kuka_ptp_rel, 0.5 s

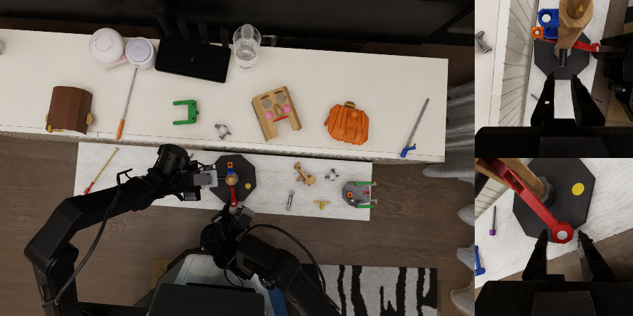R joints 57 142 -50 -57 -53 63, 276 -25 -61, 71 -3 -70, -41 -83 -38, 36. L joints -30 115 -69 -2 -14 53, 359 51 30, 11 -57 -81, -99 -17 -1, 22. Camera 384 -34 870, 5 1 -100, 8 -100 -1

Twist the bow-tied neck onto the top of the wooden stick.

R: PTP_REL {A1 3.47, A2 -3.04, A3 2.82, A4 2.40, A5 -2.69, A6 3.10}
R: GRIP(37.2)
L: GRIP(22.0)
